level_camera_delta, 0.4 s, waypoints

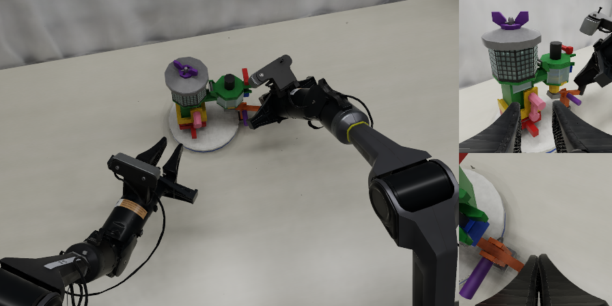R 76 922 547, -40 77 50, 79 1 62, 0. L -106 827 390, 39 17 91, 92 0 -39, 25. Camera 986, 0 91 42, 100 0 0

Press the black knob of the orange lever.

R502469501501501501500 L500500500500500500501
